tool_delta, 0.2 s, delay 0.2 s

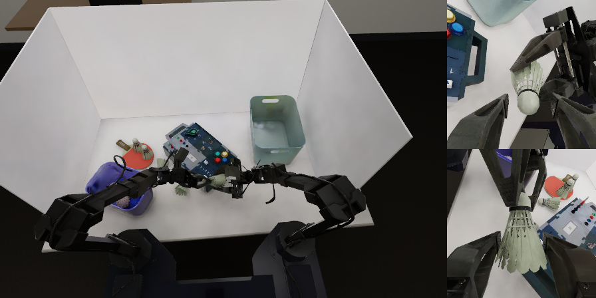R -28 855 415, -86 50 12, -2 -27 96, 53. L -68 826 406, 84 50 19, 51 -64 -57, 49. Camera 1054, 0 83 55, 100 0 0

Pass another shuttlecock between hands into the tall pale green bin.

R500504473499500499475 L501496474500500499501
